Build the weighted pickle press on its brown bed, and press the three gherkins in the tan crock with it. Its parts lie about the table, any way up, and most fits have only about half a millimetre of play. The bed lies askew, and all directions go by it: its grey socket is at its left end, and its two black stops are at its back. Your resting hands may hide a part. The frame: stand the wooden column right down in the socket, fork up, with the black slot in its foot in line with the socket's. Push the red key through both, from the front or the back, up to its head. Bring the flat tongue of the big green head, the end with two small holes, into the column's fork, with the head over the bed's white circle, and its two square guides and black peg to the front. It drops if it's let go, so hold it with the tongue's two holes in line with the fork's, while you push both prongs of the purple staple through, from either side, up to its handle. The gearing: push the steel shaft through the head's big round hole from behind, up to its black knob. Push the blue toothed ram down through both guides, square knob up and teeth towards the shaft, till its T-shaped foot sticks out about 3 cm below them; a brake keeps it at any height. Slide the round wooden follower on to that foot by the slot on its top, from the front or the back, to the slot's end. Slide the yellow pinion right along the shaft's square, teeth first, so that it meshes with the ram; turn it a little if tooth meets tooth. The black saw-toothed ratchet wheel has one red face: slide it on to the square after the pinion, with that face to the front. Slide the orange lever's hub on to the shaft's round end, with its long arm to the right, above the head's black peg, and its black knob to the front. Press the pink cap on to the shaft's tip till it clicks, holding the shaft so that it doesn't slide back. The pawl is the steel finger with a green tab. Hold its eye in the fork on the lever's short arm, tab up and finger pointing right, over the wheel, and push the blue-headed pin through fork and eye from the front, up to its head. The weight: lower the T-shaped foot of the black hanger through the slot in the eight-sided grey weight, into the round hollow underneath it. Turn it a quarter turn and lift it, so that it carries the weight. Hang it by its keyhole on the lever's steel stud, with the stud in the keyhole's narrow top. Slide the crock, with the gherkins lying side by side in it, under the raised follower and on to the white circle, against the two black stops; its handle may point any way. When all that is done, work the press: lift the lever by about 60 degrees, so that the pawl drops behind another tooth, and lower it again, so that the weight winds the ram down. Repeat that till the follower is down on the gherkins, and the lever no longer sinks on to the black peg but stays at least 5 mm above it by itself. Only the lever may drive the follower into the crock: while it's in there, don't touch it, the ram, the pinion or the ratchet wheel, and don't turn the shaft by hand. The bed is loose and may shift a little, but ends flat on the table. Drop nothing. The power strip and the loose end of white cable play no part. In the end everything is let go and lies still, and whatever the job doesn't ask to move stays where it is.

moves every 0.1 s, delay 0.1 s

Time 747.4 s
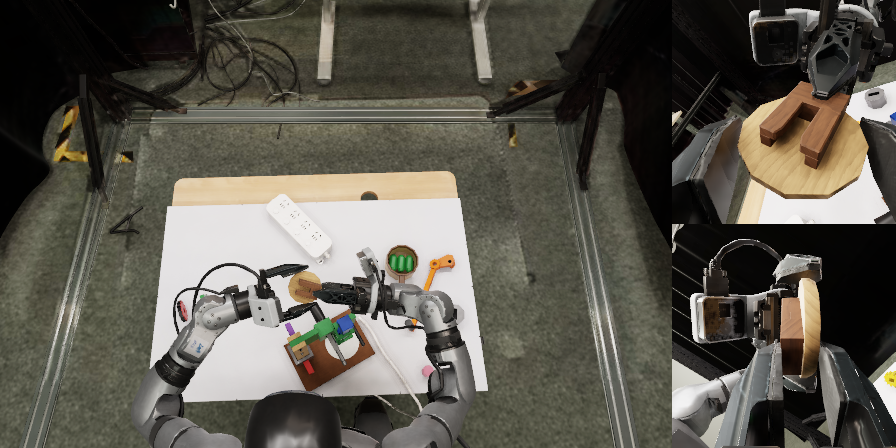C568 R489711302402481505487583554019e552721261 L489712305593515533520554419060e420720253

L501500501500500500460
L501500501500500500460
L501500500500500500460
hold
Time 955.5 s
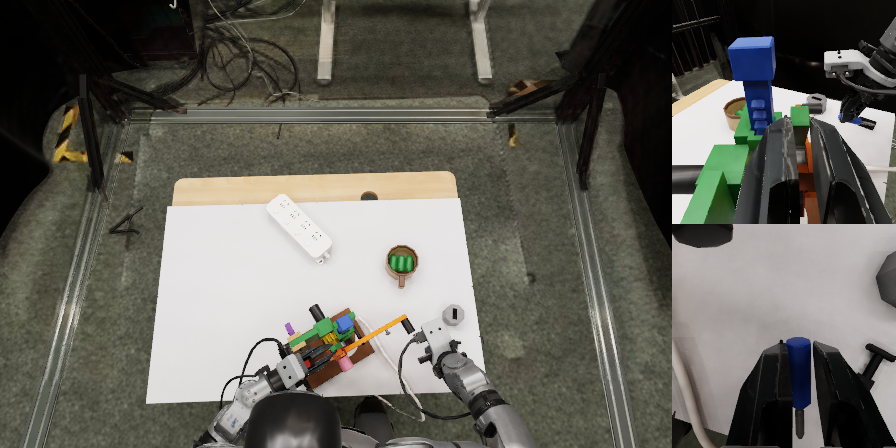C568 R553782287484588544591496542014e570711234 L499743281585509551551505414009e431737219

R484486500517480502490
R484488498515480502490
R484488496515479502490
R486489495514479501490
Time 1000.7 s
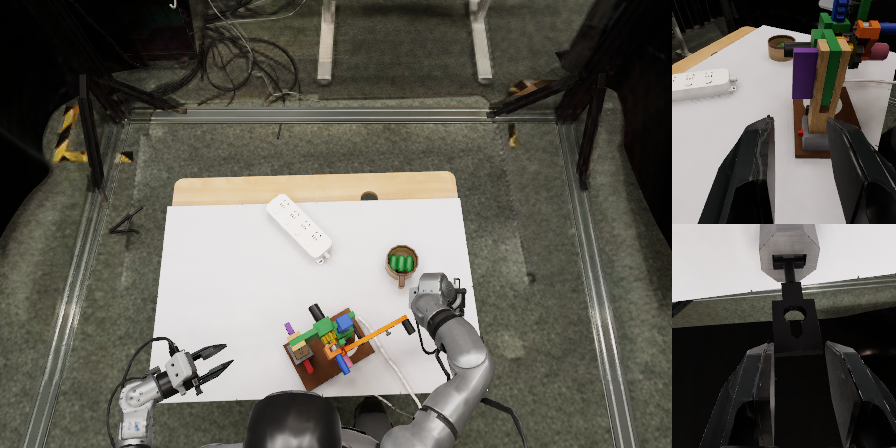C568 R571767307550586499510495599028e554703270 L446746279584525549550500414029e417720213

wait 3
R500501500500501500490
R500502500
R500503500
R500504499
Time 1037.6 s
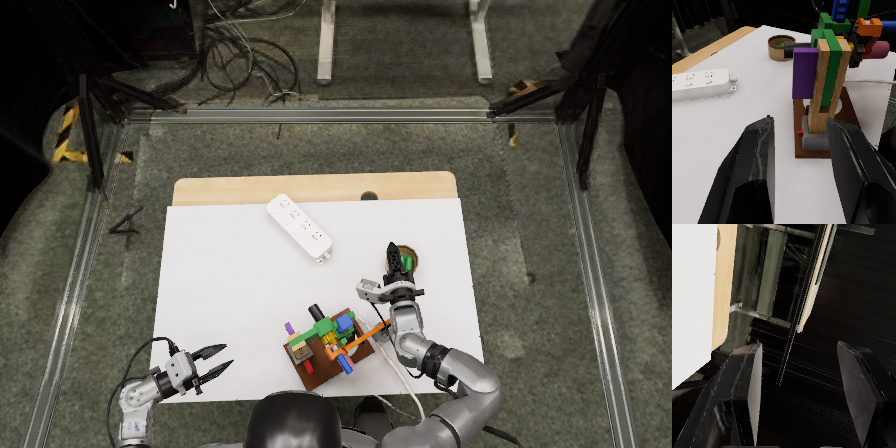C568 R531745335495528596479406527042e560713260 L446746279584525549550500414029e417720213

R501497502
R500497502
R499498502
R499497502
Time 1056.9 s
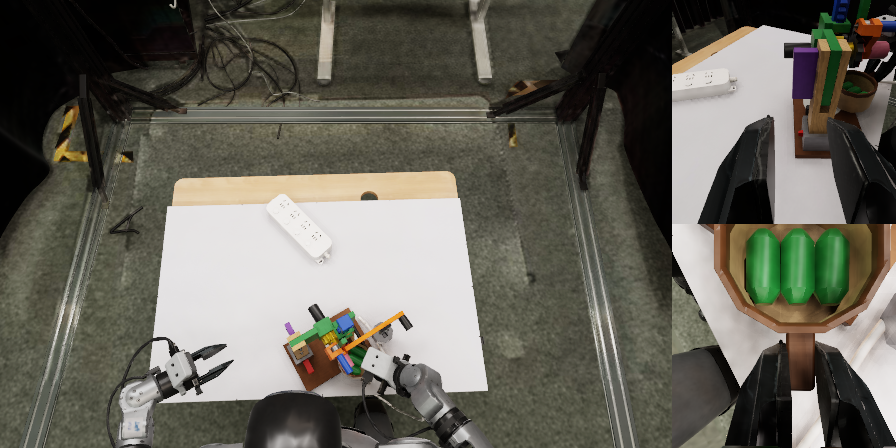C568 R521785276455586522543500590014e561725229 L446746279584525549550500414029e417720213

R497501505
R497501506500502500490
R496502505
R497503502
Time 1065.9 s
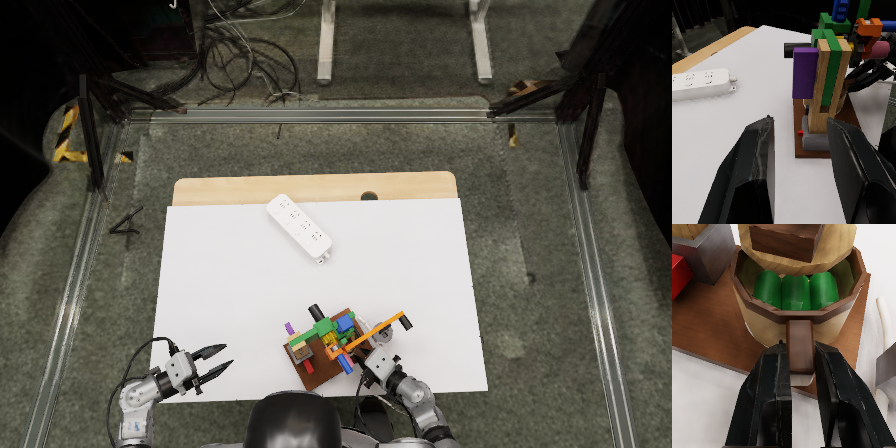C568 R511786285434550556565501576014e551733223 L446746279584525549550500414029e417720213

R497499502
R497500502
R497500502
R497500502
R497500502
R500500500
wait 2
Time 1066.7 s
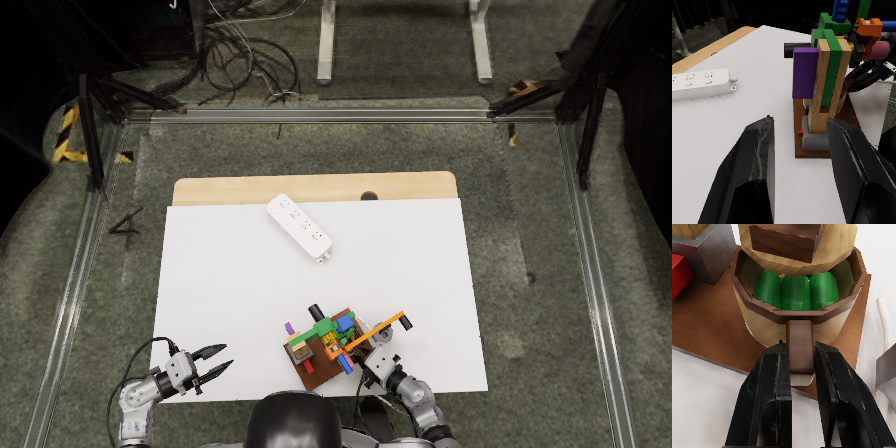C568 R511786285434550556565501576014e551733223 L446746279584525549550500414029e417720213

hold
R499499500
R499497500
R498496500
R498496501
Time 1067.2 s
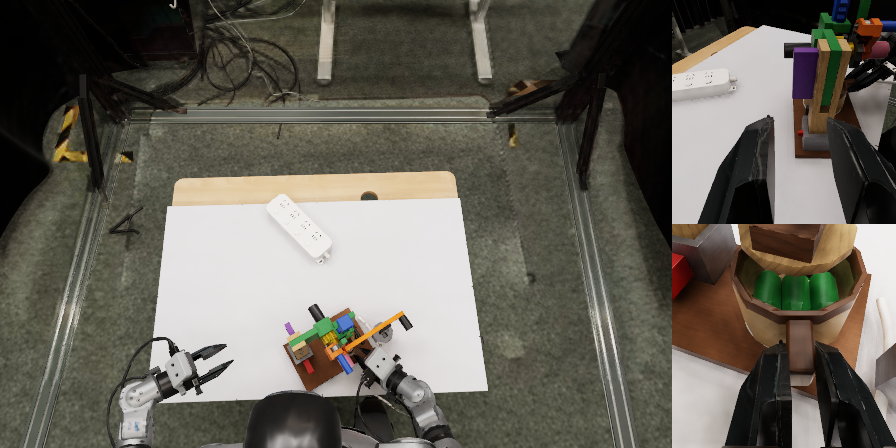C568 R512785285434551556565501576014e551733223 L446746279584525549550500414029e417720213

R497497501
R496497502
R496497502
R496498502
R497498502
R497498502
R497498502
R497498502
R497498502
R497498502
R497498502
R497498502
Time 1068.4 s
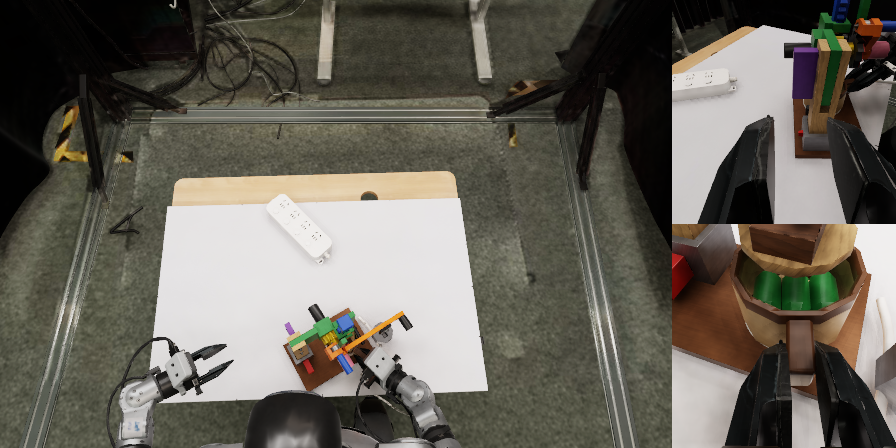C568 R511785285434551556565501576014e551733223 L446746279584525549550500414029e417720213

R498498502
R499498501
R499498501
R499499501
R499501500
R499501500500500500520
R499500501500500500520
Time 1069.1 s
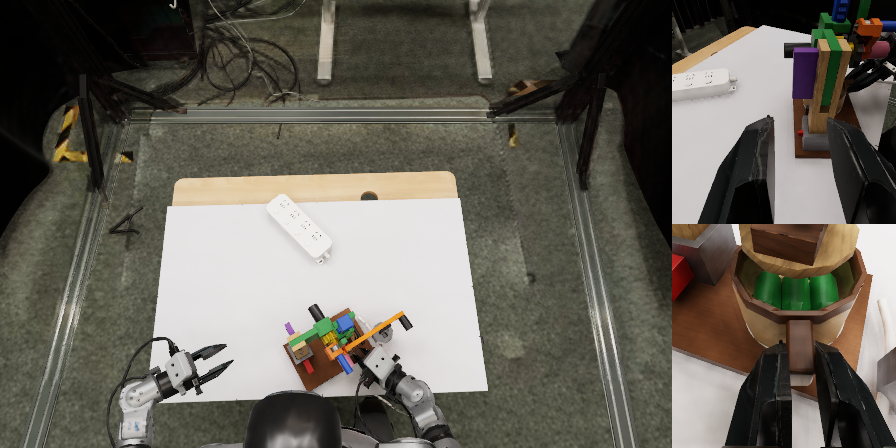C568 R511785285434550556565500576016e551733223 L446746279584525549550500414029e417720213

R499500500500500500516
R500502496
R500502496
R500502496
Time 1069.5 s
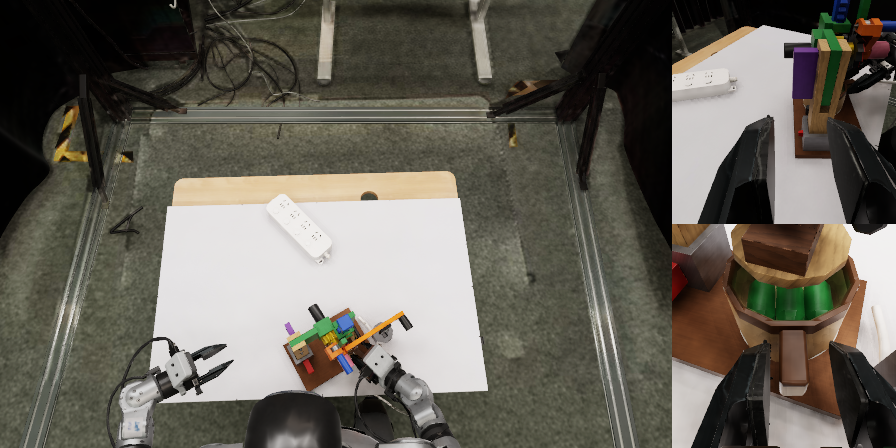C568 R511785286435550557566500575032e551733223 L446746279584525549550500414029e417720213

R500502495
R504492492
R508483488
R516468485502498498500
R521457486505499496500
R521459491511498492500
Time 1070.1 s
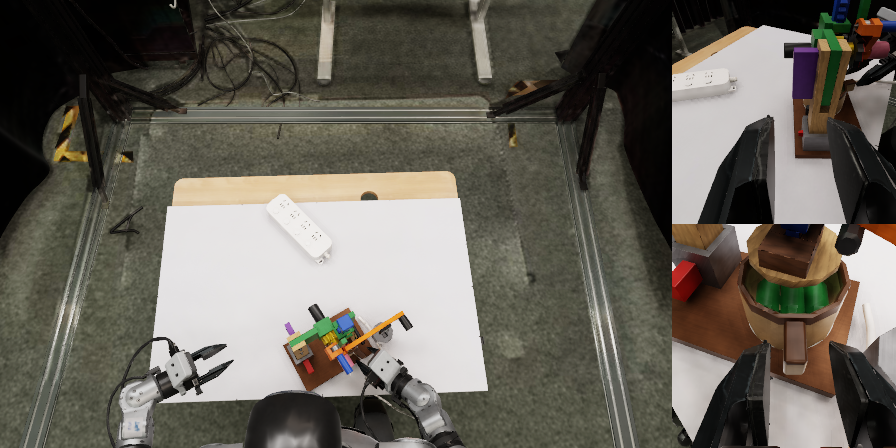C568 R516777281436551557564495577032e556728219 L446746279584525549550500414029e417720213

R518466497514498490500
R517478502517497488500
R517485503517496486500
R515492503517496486513e498498493
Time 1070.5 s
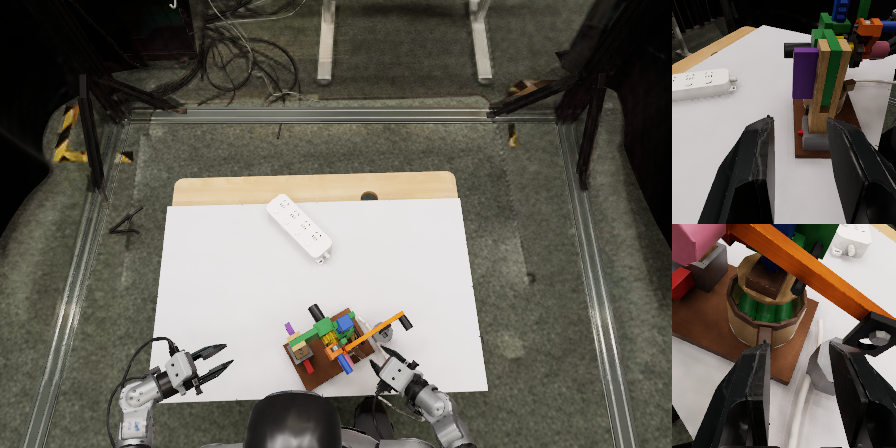C568 R521767283440546565561474575032e560722214 L446746279584525549550500414029e417720213

R516497503516497485513e497500495
R516500504515497485521
R516502504515497484514
R515504504515497484520
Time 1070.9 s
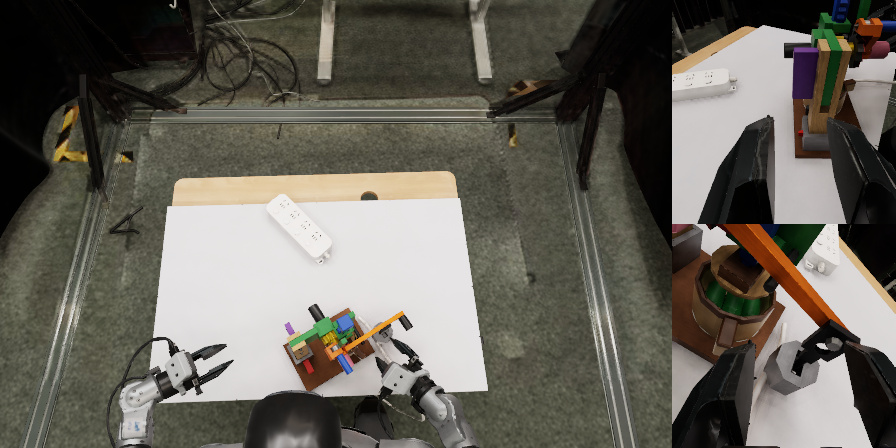C568 R526766285444542572552450569056e559723214 L446746279584525549550500414029e417720213

R514504505515497485514
R514505504515497485516
R514506504515497485510
R514507504515497484507
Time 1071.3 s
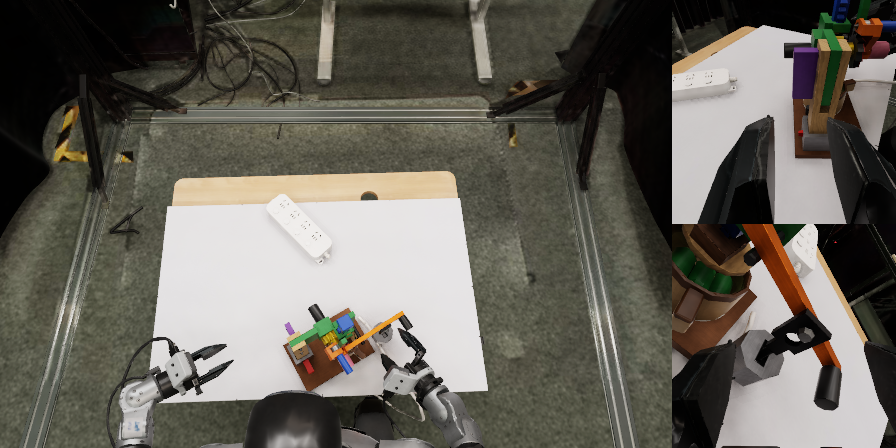C568 R529766288448534578540429558077e559724216 L446746279584525549550500414029e417720213

R514507505514497484500
R515507504514498484500
R515506504514498485500
R515506504514498485500
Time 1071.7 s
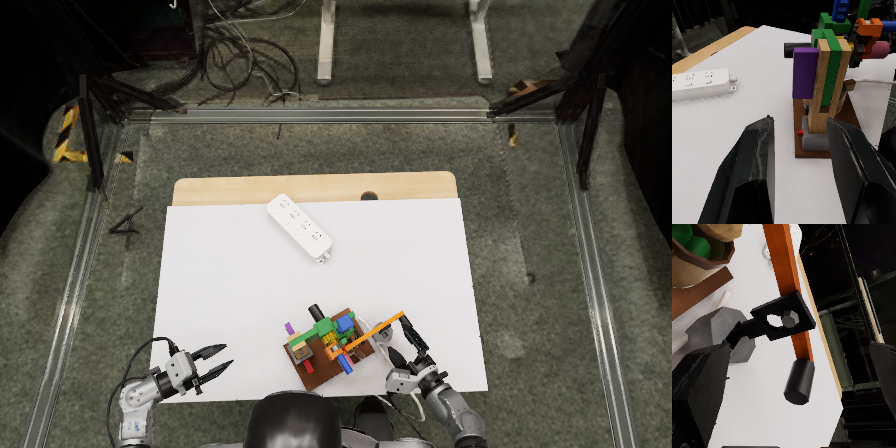C568 R533767292450526583525413542079e558726220 L446746279584525549550500414029e417720213

R516505504514498485500
R516505503514498484500
R517505502514498484500
R516504504514498484500
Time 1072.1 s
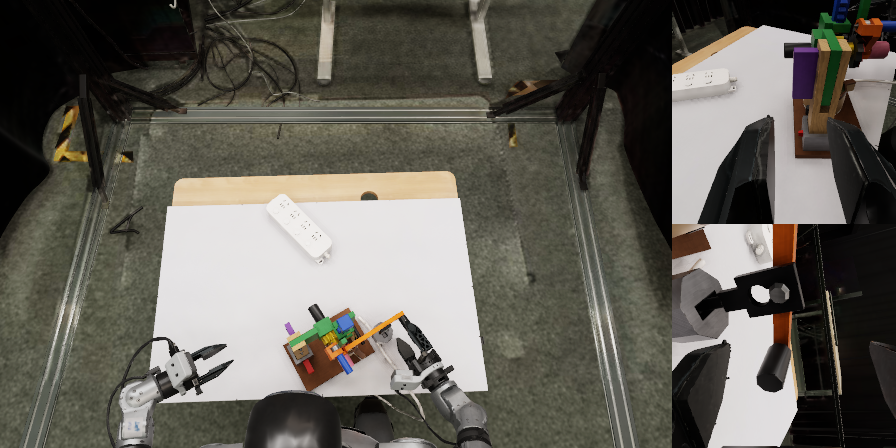C568 R536766295451516585509403524079e558727224 L446746279584525549550500414029e417720213

R516503507514498484500
R510504509509499488500
R505505509503500492500
R501505508500501496500
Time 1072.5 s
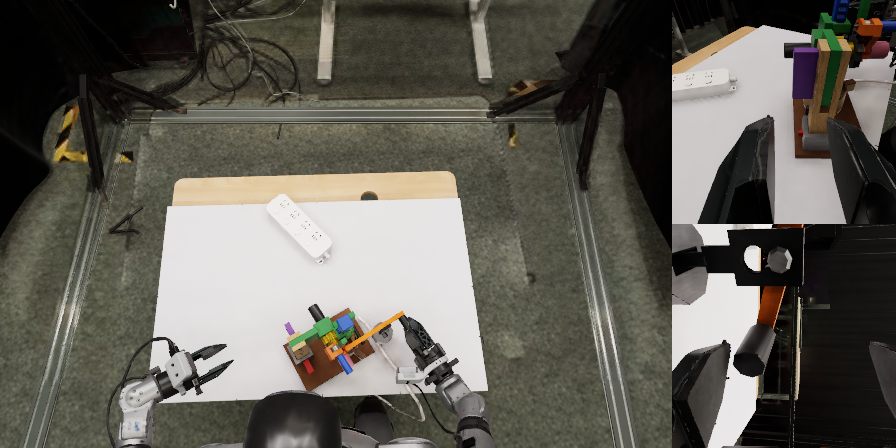C568 R538766299450509586496400509079e558729228 L446746279584525549550500414029e417720213

R500505507499501498500
R501505506498502498500
R502505505498502498500
R502504505499501498500
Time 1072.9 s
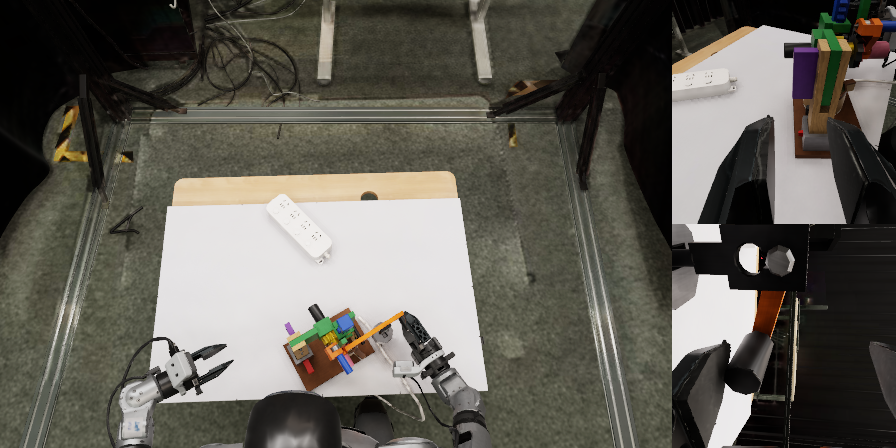C568 R537767301450510586495401509079e557729231 L446746279584525549550500414029e417720213

R501502507
R503504503
R504504500498501498500
R505504499498501498500
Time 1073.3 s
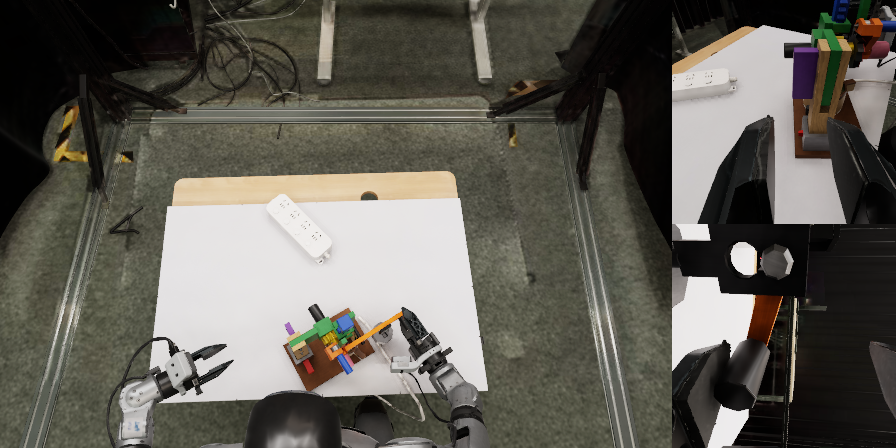C568 R536766304450509586496400508079e556730232 L446746279584525549550500414029e417720213

R505504499498501498500
R504503499
R504503499
R505503499
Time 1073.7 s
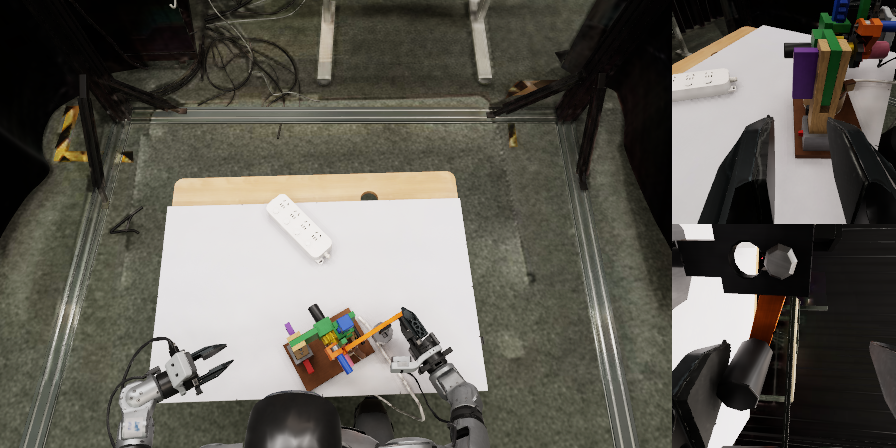C568 R536767304450510586495400508079e556730232 L446746279584525549550500414029e417720213

R504502498
R504502498
R504502499
R505503499
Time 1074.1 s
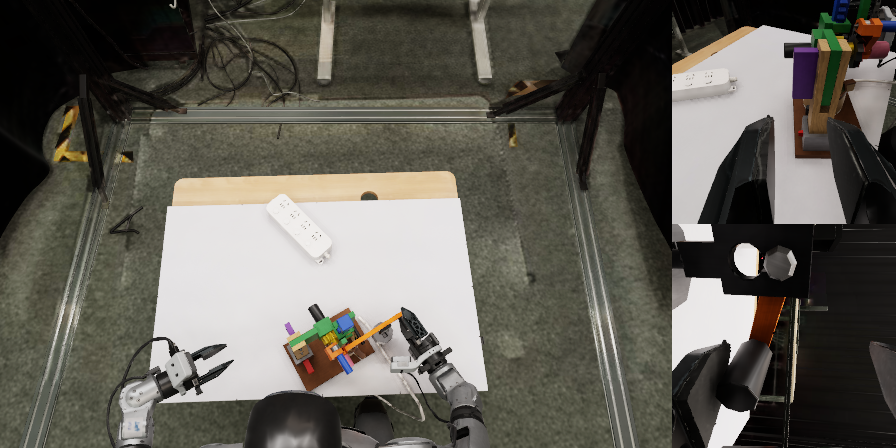C568 R535766304449509586495400508079e557730232 L446746279584525549550500414029e417720213

R506503498
R506503498
R505503499
R506503499
R505503498
R505503499
R505503499
R505503498
R505503499
R505503499
R505503498
R505503498
R505503499
R505503499
R505503498
R506496499
R506489499
R508480500
R510474503
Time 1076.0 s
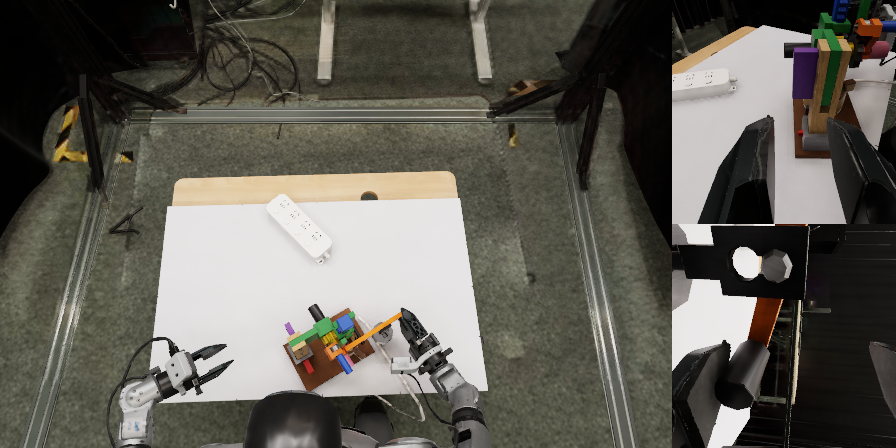C568 R536765303449513585493401511079e558728230 L446746279584525549550500414029e417720213

R510467504
R509461506503502501500
R507457504503502501500
R505455503503502501500
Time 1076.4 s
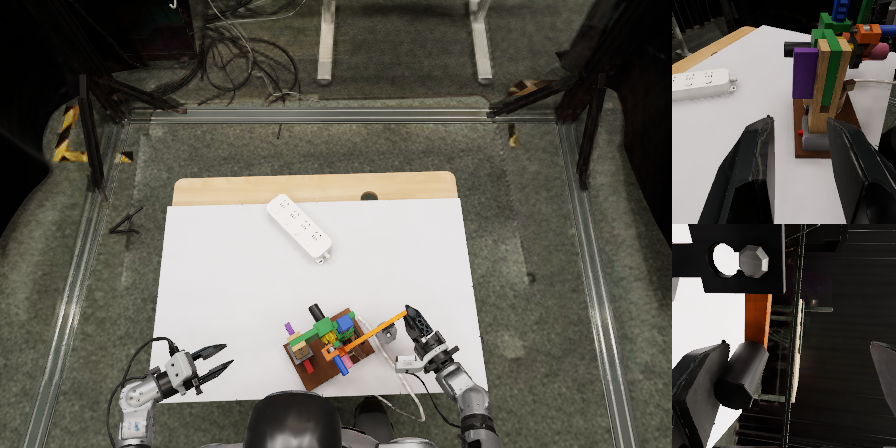C568 R537756303449514585492401512080e561725225 L446746279584525549550500414029e417720213

R502453502503502501500
R500452501503502501500
R497452499504502501500
R494453497504501501500
